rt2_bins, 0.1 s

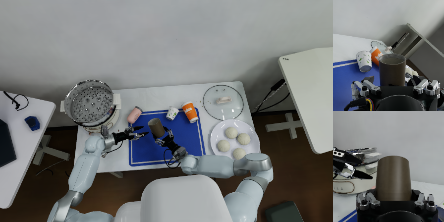R 496 22 134, 81 57 -15, 56 -82 -10, 74. L 485 87 176, 29 -92 -26, -66 -39 65, 90. Camera 66 -16 1313, 42 -2 -91, -9 -100 -1

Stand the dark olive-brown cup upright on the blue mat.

0 128 128 128 128 128 128 77 131 124 127 128 128 128 0
